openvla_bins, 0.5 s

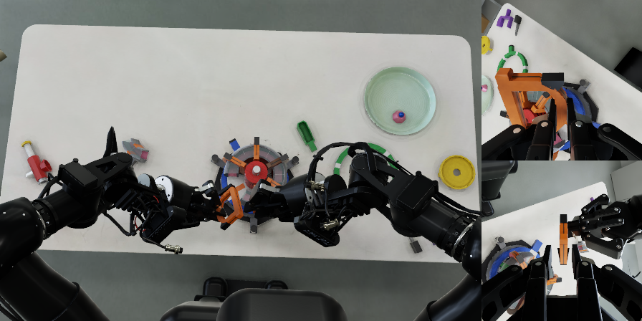R 27 95 1028, -66 25 71, -72 -47 -51, 27. L -47 110 1098, 64 29 71, -68 64 35, 13. Camera 1358, 0 -21 -98

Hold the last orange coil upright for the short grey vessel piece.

128 128 128 128 128 128 79 128 128 128 128 128 128 0
